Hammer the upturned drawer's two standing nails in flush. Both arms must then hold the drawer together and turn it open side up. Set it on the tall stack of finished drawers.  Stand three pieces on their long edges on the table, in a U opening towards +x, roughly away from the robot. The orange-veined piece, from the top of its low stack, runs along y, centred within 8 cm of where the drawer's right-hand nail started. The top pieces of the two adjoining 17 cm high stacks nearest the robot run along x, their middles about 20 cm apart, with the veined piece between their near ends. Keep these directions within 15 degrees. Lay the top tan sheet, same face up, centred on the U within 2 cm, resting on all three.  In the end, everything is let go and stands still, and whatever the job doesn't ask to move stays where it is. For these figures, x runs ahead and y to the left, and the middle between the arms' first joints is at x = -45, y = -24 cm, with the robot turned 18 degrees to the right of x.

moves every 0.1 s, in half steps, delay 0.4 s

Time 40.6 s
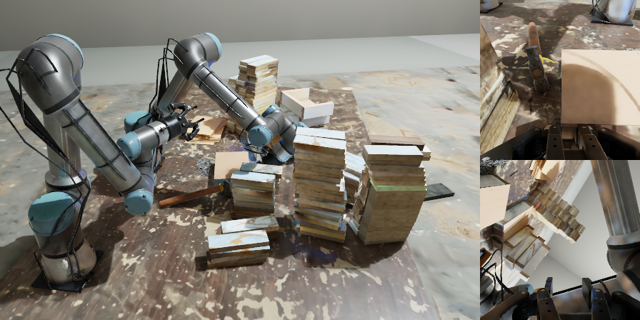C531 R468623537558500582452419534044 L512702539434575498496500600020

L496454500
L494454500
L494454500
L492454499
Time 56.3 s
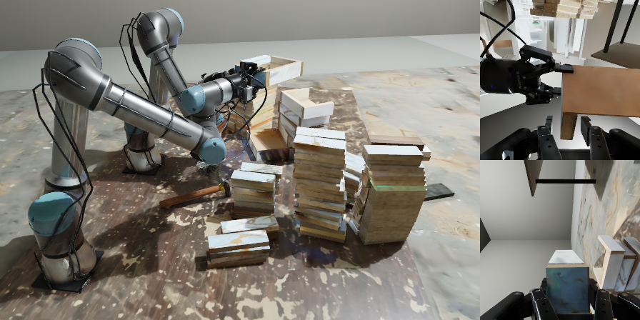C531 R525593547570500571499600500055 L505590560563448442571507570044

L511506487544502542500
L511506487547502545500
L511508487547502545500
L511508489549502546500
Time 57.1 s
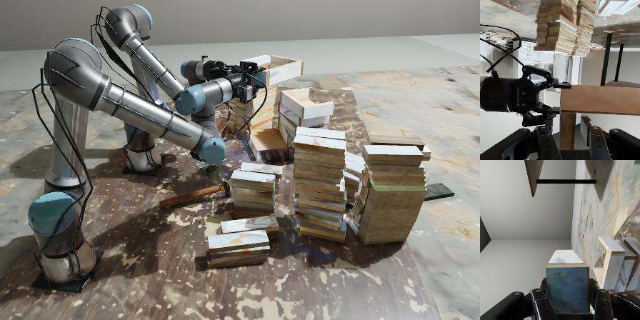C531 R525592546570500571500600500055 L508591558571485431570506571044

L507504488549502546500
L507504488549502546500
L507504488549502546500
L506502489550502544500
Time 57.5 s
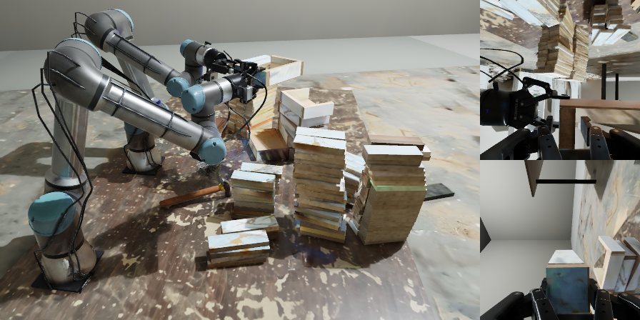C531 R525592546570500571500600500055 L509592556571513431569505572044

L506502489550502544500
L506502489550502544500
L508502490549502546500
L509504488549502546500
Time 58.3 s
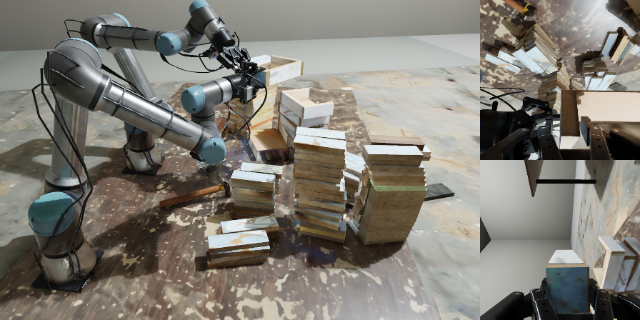C531 R525592546570500571500600500055 L512593553553567448569502572044

L504500495521502518500
L504500495513502511500
L503500497507502505460
L503500497504500501460
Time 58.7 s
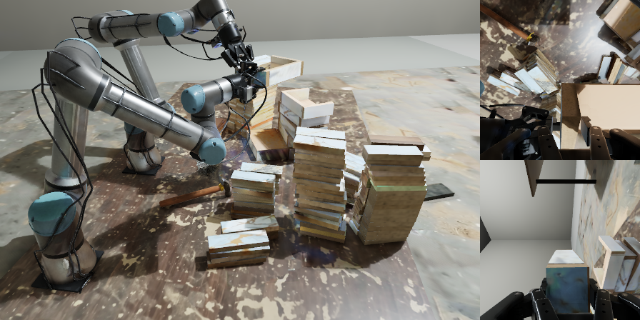C531 R525592546570500571500600500055 L512593552541581459569501572044

L503500497502500501460
L503500497
L503500497500500500464
L503500499500500500478
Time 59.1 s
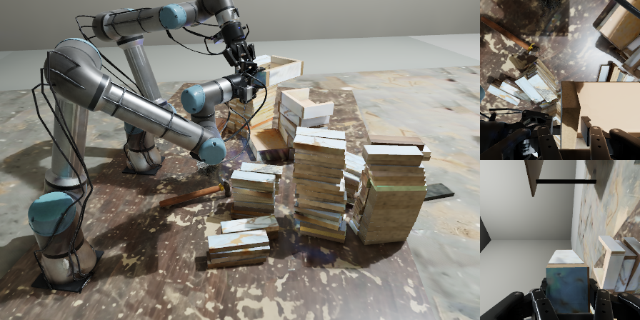C531 R525592546570500571500600500055 L513593552536586465570500572044

R499500502500498500528 L501500498498500499480
R499500502500498500528 L501500498498500499480
R499500502500498500528 L500500500498500499480
R499500502500498500528
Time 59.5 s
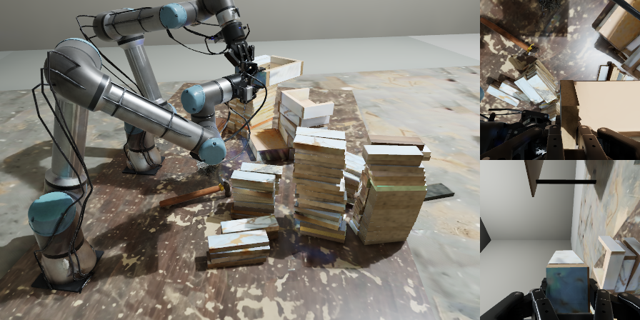C531 R525592546570500571500600500055 L513593552536587466570500572020

R493500495500500500526
R490500488500500500511
R482500480
R474498471
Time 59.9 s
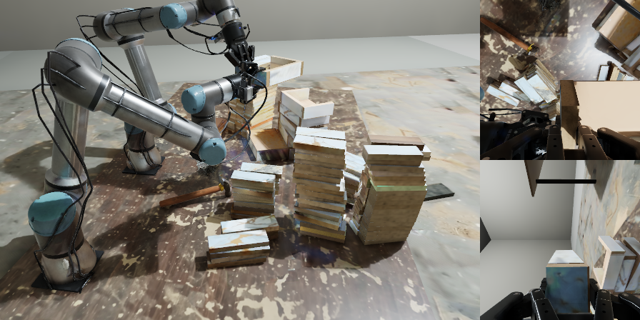C531 R525592546570500572500600500072 L513593552536587465570500572020

R470496467
R466494464
R466490464
R466486466
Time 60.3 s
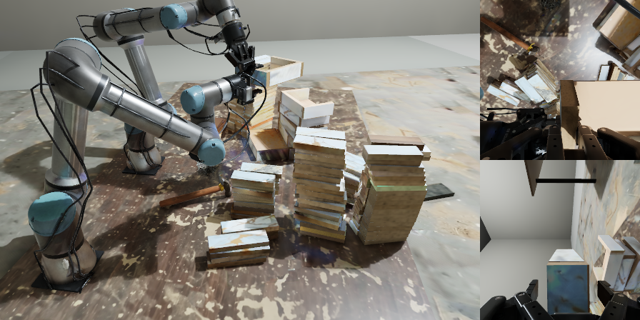C531 R524592545570500572500600500082 L513593552536587465570500572020

R470480467
R471474470
R473472471
R473468471
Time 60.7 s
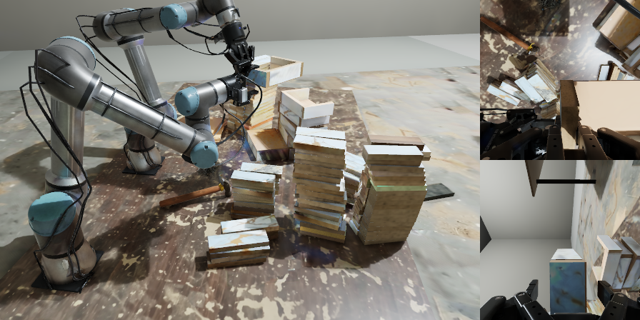C531 R521592541570500572500600500083 L513593552536586465570500572020

R473468471
R474468473
R479474477
R480474480 L501494498
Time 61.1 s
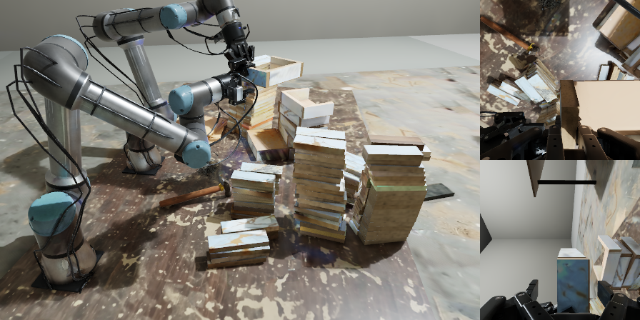C531 R517589537570500572500600500083 L513593552536586465570500572020

R479474477 L501486498
R477472476 L501476498
R476470474 L500468500
R474468473 L500462500
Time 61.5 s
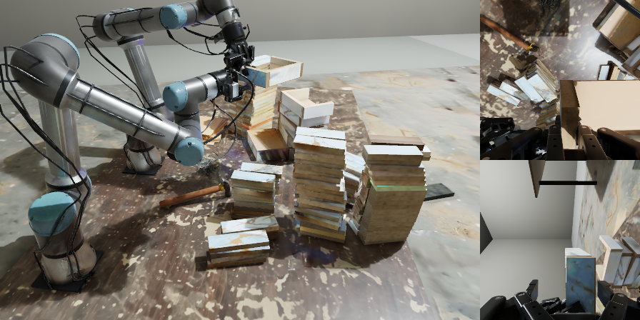C531 R514585535570500572500600500083 L513593552536586465570500572020

R474468473 L500460500
R476470474 L500462500
R477472476 L500464500
R483480483 L500474500
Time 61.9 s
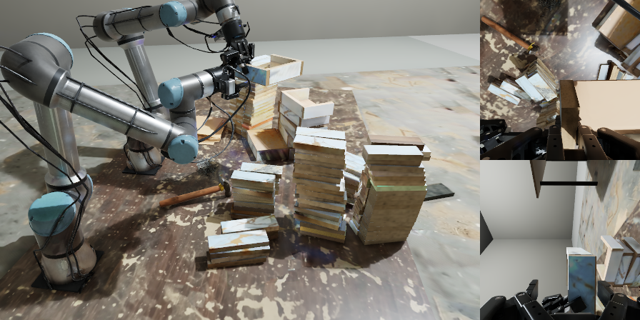C531 R511582532570500572500600500083 L513590552536586465570500572020

R490486488 L500484500
R494492493 L500492500
R498496495
hold
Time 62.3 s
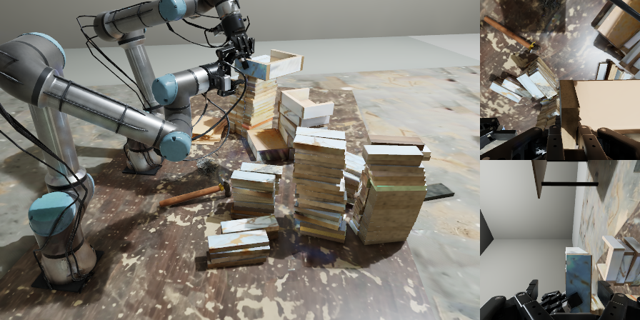C531 R509578529570500572500600500083 L513586552536586465570500572020

hold
hold
hold
hold
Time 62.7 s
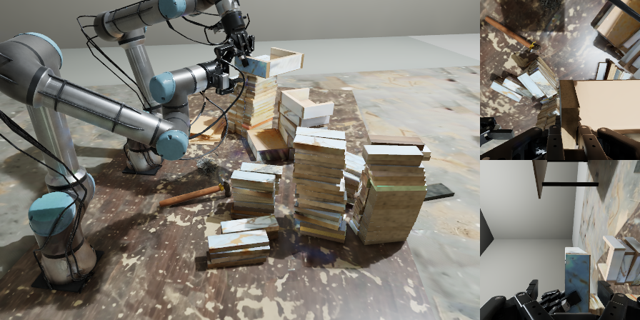C531 R508577528570500572500600500083 L513584552536586465570500572020

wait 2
L514504503502496501490
L553516513503482503490
L608534532505460504490
L669558557504434506490
L727584585507412505490
L690572575505424504490
L717592600506412502490
L731612625504402500490
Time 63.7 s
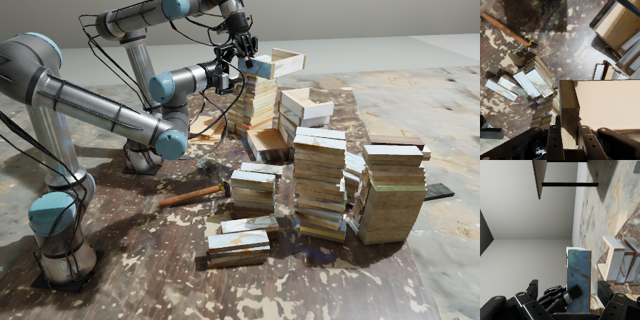C531 R508577528570500572500600500083 L518586553537587468565500576020

L685592605504420500490
L697612629504412495490
L694624643505410493490
L652600619503428493490
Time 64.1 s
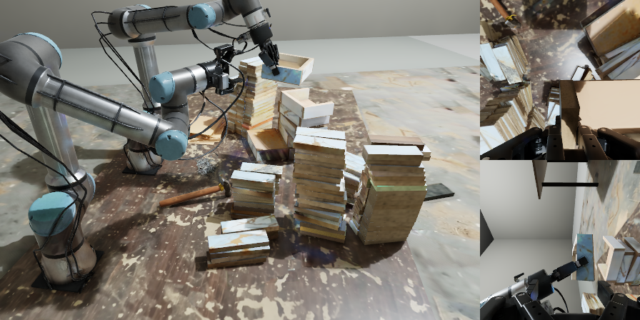C531 R508577528570500572500600500083 L543596562543589484535499594020

L647606626503428493490
L627598618504436491490
L601584602503446493490
L571560573502462494490
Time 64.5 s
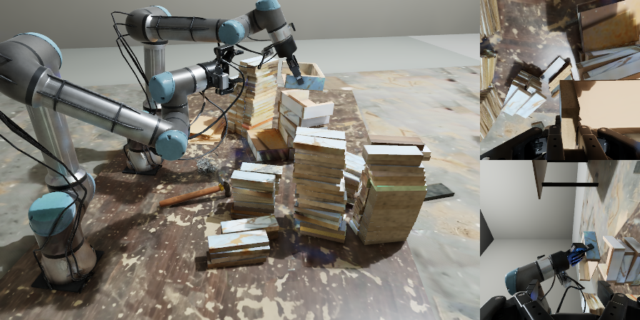C531 R508577528570500572500600500083 L567609577547588503499497600020

L542538548501476496490
L522520525501488498490
L510508514501494498490
L505504508
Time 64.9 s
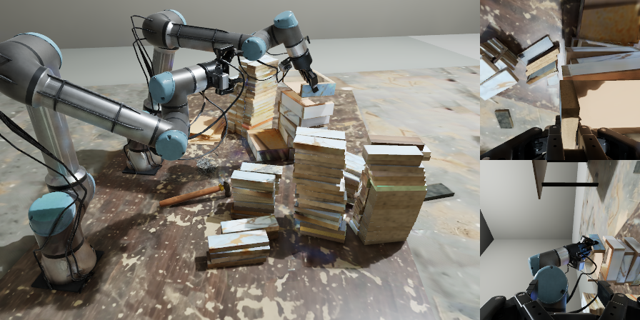C531 R508577528570500572500600500083 L583621591547587517472497596020

L502500505
hold
hold
hold
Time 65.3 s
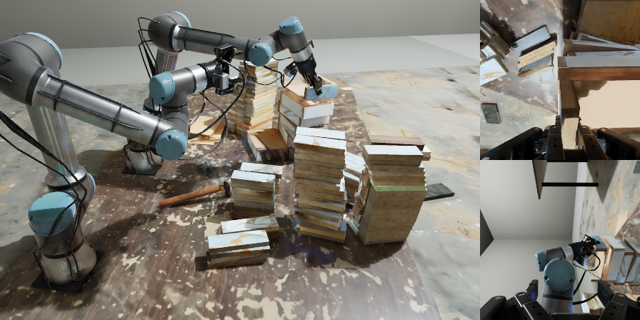C531 R508577528570500572500600500083 L587624595546586520465497594020

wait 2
R503504497501502503500
R518518487504506512500
R537540469507512526500
R558568447513522545500
R579602421519532565500
R592634396523542581500
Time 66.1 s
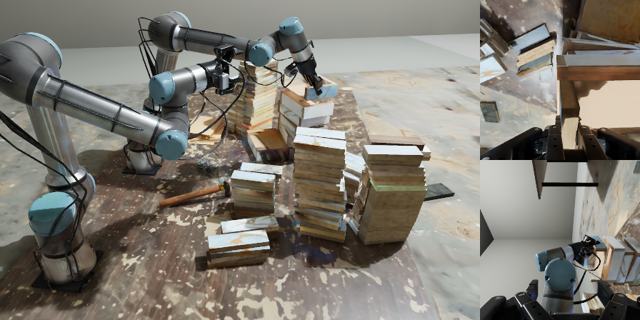C531 R508577528570500571499600500083 L587624595547586521465497593020

R596666369528552596500
R589696348532562608500
R566660375525552586500
R550680361526560591500
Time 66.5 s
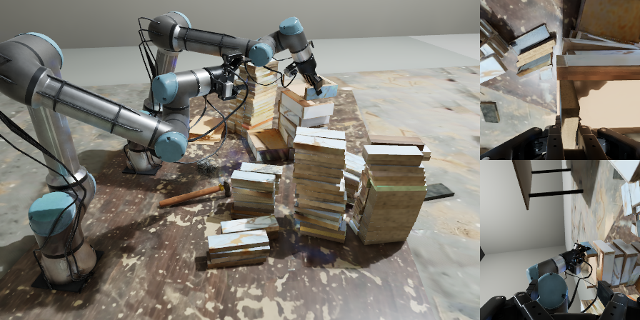C531 R515586521575511565479598507083 L587624595546586521465496594020

R527700348526568595500
R504728324528580607500
R494686357523566588500
R468698347521574591500
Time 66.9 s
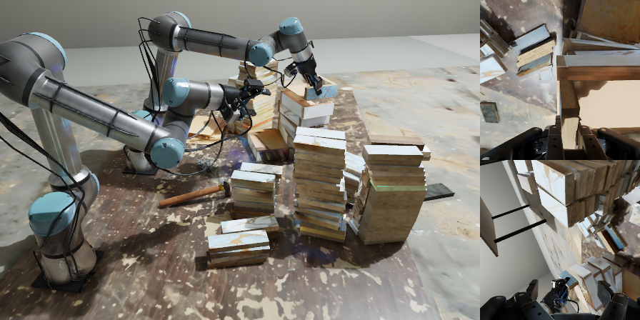C531 R525604507579533551450583524083 L587624595546586521465496594020

R437702342518578594500
R443660374513564573500
R416668366511570579500
R391668363510576583500
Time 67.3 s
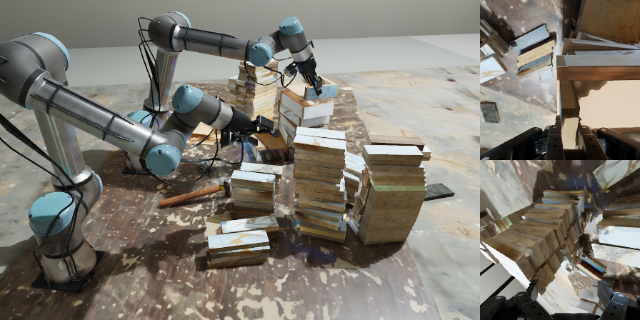C531 R528628489573559534432555549083 L587624595546586521465496594020

R363670357506582588500
R384632388504566570500
R371622394499566570500
R365606405499562566500
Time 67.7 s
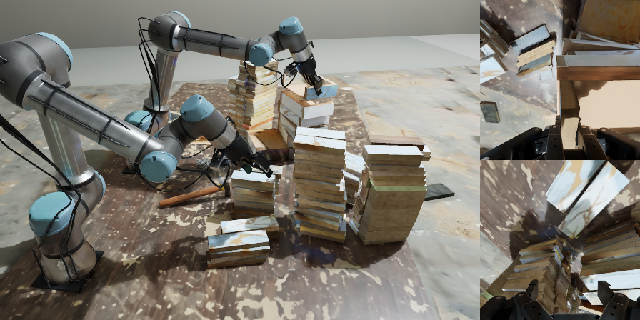C531 R521650472556580520436527572083 L587624595546586521465496594020

R357596408495560564500
R360582418495556560500
R378564433494546551500
R405544452494534538500
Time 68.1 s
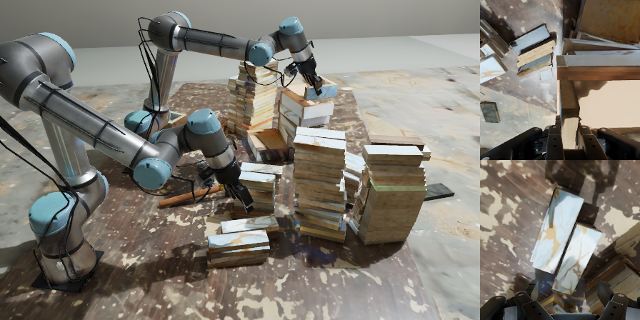C531 R507667457532594508455508589083 L587624595546586521465496594020

R437528470497522526500
R462516482497514514500
R480508490499508508500
R489504496
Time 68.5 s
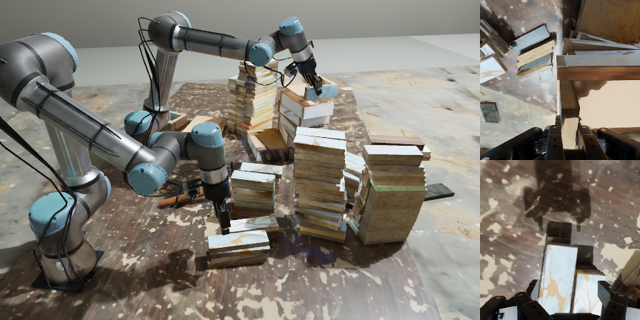C531 R491678447509600502475500597083 L587624595546586521465496594020

R494502498
hold
hold
hold
